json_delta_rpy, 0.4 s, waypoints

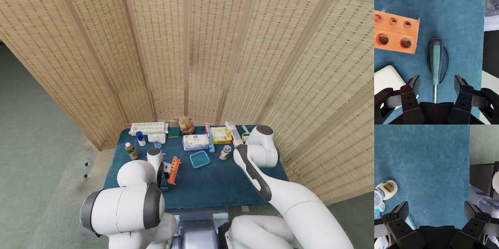R 331 -253 311, -1 -1 -100, -100 -1 1, 85. L 276 269 93, -19 1 -98, -98 1 19, 54. Camera -76 79 1158, 64 1 -77, 3 -100 1

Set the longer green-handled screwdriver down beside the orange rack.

{"left": {"position": {"x": -11.5, "y": 0.3, "z": -67.1}, "rotation": {"roll": 0.1, "pitch": -3.0, "yaw": -0.3}, "grip": 0.56}}
